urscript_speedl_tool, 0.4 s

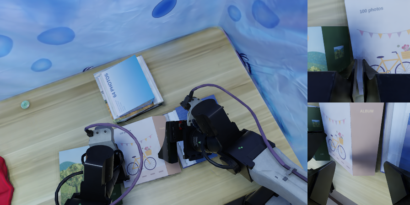R 49 695 92, -60 78 19, 80 56 22, 87. L -105 730 67, 8 78 62, 97 -20 12, 9. Camera 762, -1 95 32, 100 1 0

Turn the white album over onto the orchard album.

speedl(in_tool([0.003, 0.001, 0.018, 0.08, 0.00, 0.04]), a=5) # right
rq_move(0) # right
speedl(in_tool([-0.037, -0.015, 0.005, 0.01, 0.01, 0.00]), a=5) # left
rq_move(230) # left
